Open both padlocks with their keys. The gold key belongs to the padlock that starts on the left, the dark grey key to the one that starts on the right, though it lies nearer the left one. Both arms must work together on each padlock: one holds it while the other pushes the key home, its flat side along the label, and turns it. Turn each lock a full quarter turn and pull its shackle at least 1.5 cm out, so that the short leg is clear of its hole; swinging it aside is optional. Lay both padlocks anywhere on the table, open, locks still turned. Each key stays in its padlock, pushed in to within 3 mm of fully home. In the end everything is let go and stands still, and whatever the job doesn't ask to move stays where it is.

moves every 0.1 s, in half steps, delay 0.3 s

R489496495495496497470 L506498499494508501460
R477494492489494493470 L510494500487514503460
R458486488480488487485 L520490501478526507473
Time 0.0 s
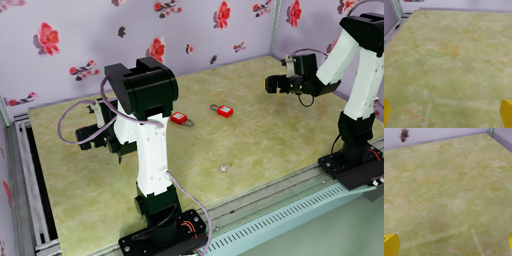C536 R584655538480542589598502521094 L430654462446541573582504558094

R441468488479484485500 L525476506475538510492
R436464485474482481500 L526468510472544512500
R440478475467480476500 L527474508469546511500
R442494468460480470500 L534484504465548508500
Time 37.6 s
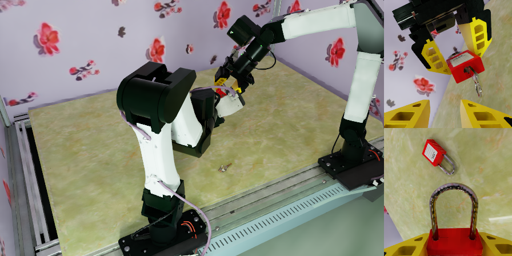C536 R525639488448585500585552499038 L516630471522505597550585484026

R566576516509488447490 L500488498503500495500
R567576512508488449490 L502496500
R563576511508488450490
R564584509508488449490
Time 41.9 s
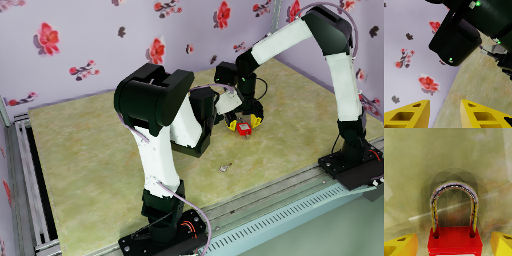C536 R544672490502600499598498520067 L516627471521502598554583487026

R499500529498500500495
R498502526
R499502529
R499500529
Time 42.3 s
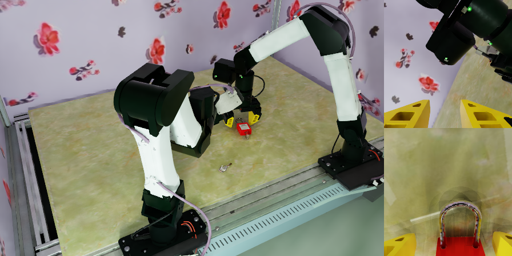C536 R542672493501600499598499520063 L516627471521502598554583487026

R498500526
R497500520
R500500516
R501500513
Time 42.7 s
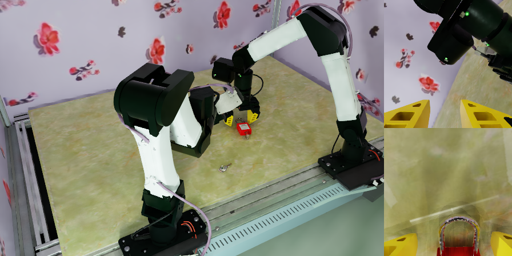C536 R542672496501600499598499520063 L516627471521502598554583487026

R501500513
R501500513
R501500513
R500500510
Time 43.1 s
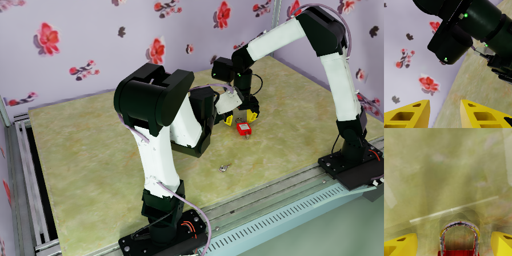C536 R542672497502600499598499520063 L516627471521502598554583487026

R499500506
hold
hold
hold
R500500500500500500462
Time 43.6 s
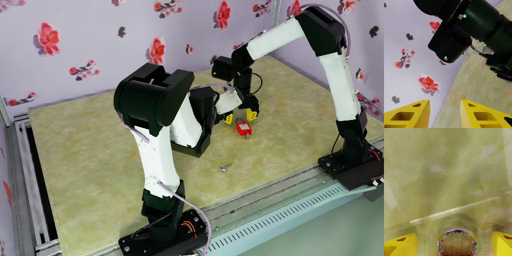C536 R542672498501600499598499520063 L516627471521502598554583487026

R500500500500500500462
R500500500500500500482
R500500500500500500495
R500498500500500500495
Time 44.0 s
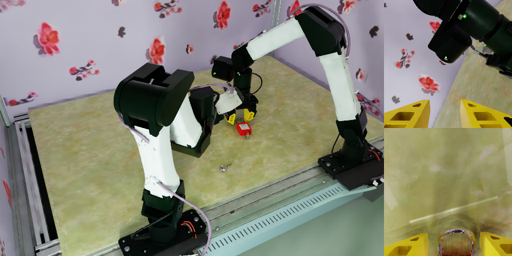C536 R542672498502600499598499520031 L516627471521502598554583487026

R500498500500500500495
R499506504500500500505
R498512508
R496512518
R494512523
R495512528
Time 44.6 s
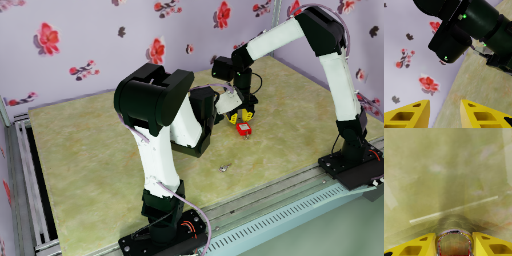C536 R542672498502600499598499520031 L516627471521502598554583487026

R495512528
R495512528
R495512528
R493504527
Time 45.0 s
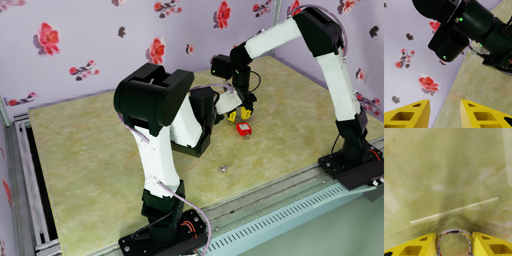C536 R541672502501600498598499520031 L516627471521502598554583487026

R494496523
R496494516504500501517
R500492510504500501517
R502476507504500499510
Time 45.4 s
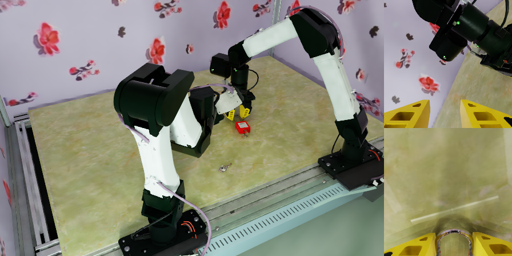C536 R540673505501600497598499520031 L516627471521502598554583487026

R503460505
R506430485
R511406462
R513418462
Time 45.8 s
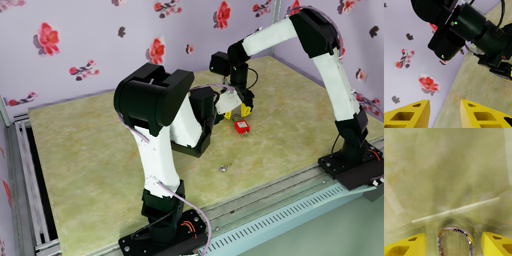C536 R540671506501600497598499520047 L516627471521502598554583487026

R508434473506500501500
R503460486
R502476492
R499478494506502501500
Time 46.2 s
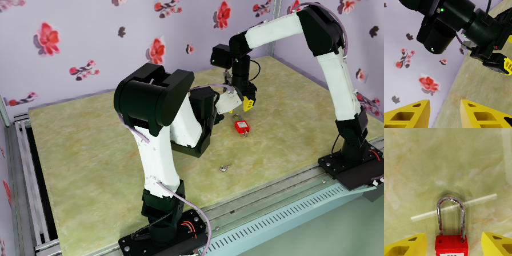C536 R541662503502600496598499520047 L516627471521502598554583487026

R497478497507502504500
R497478497507502504500
R498482500505500503500
R500490500
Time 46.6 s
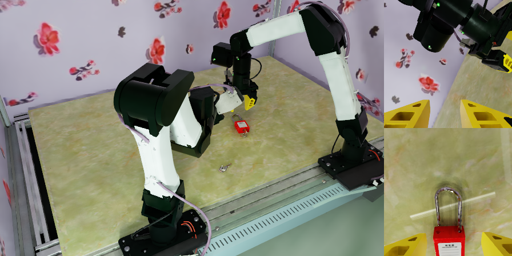C536 R542662502503600496598498520047 L516627471521502598554583487026

hold
R504504499
R502504499
R502504499
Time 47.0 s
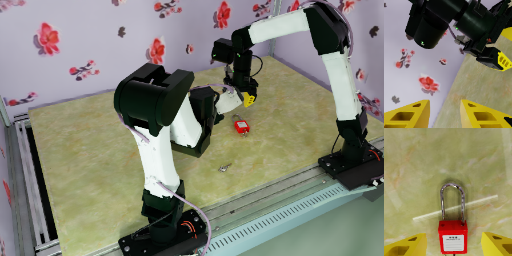C536 R541659502500600499598500520047 L516627471521502598554583487026

R502504499
R502504499
R502504499
R502504499
R502504499
R502504499
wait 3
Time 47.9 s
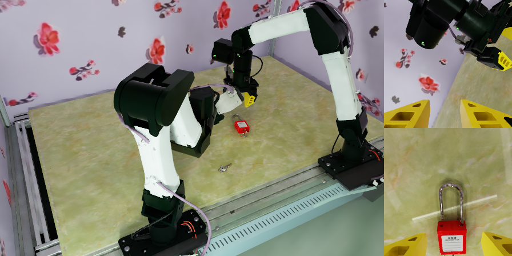C536 R541659502501600498598499520047 L516627471521502598554583487026

R487496501505496503517 L491498471
R477492501511492505517 L479500441
R471490501513490507509 L473498426
R450480504523482516500 L476498445
R429470512532476522500 L484506473
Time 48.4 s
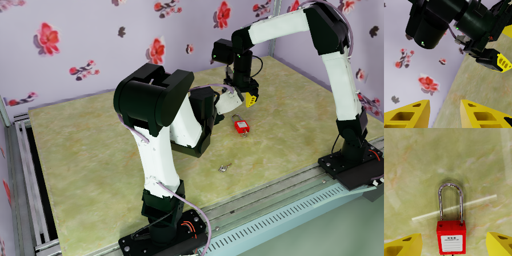C536 R541659501502600499598499520063 L515627469522502598553583486026

R411464518541472528500 L490520489495496503500
R402462522543468533500 L490522489495498503500
R399464525545468534500 L490518489
R399466527545468534500 L492516490
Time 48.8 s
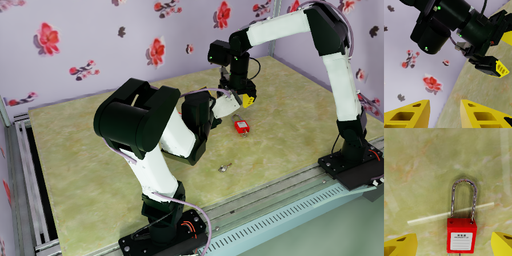C536 R535658499498600507595499531063 L514625463522500597554583488026

R395470528547468536500 L493510494
R393470528546468538500 L495500497
R391472527548468538500 L496496499
R386472528550468541500 L496496499
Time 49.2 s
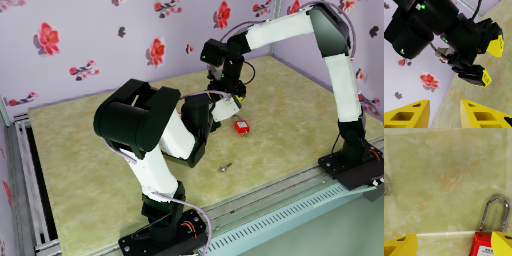C536 R524657498485596523589503546063 L513627462522502598553583486026

R382478529549468543500 L496496499
R382484529549468543500 L496494499
R403482528539476536500 L498492500
R410492526535478533500 L500494500
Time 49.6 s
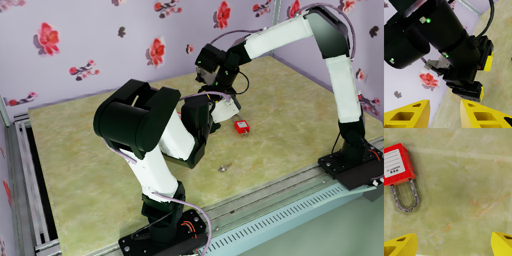C536 R514658498470589535579503561063 L513628462522503598553584486026

R416504523530482528500
R424516519529482525500
R428516516525484523500
R441504515522488522500
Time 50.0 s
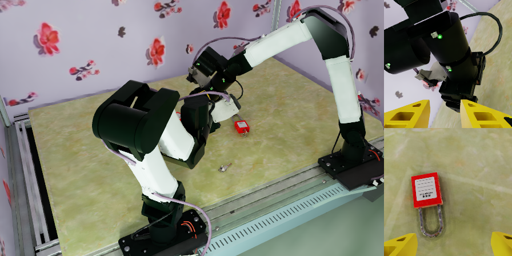C536 R504658500455579543571502570063 L513627461522502598553583487026

R445496516520490521500
R449496515518492521500
R452504513516492518500
R454510510514492518500
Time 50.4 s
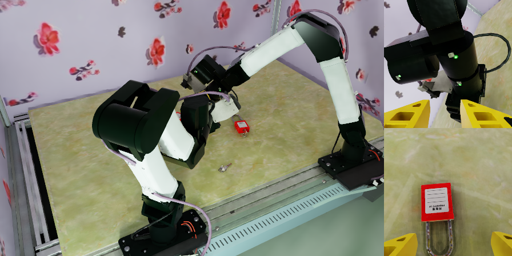C536 R499661500450574545566500575063 L513627461522502598553583487026

R457512508515492516500
R455508508514492518500
R459502509514494518500
R463498510511496515500
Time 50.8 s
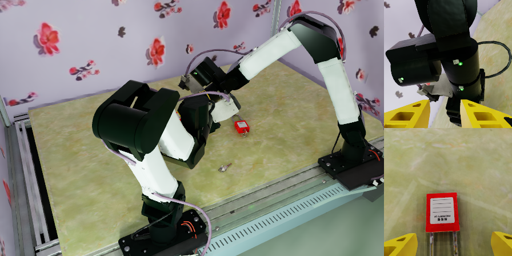C536 R497663501446571546564499577063 L513627461522502598553583487026

R469496509509498514500
R471496509509498514500
R471496509509498514500
R471496508507498512500
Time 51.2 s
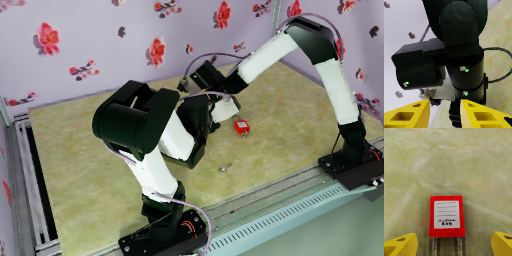C536 R495664501444569546562498578063 L513627461522501598553583487026

R476496507505498512500
R478490505505500512500
R480482506505500512500
R486482505504500509500
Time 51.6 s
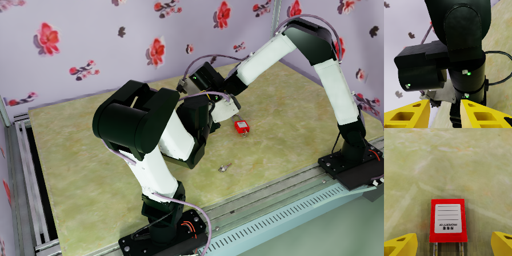C536 R494665501443568547562497579063 L513627461522502598553584487026

R491488504
R497494503
hold
hold
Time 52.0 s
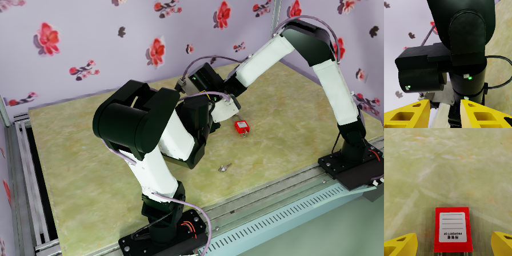C536 R492663502440564548562498579063 L513627461522501598553583487026

hold
R499508504
R497518503
R495526505
R497528505
R497524505
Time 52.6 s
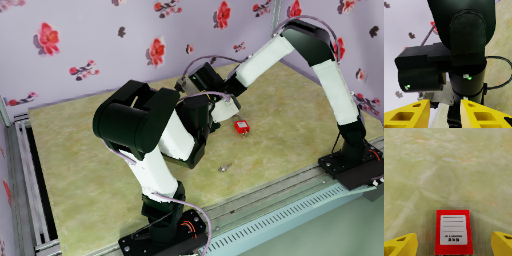C536 R491664502440564548562499579063 L513627461522501598553583487026

R495516505
R497514503
R499516504
R501518504
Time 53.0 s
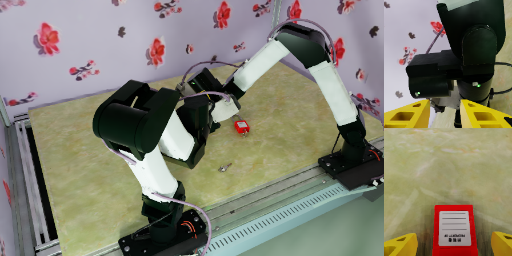C536 R491668502440564548562498579063 L513627461522501598553583487026

R501522502
R504520501
R506516501
R506510501
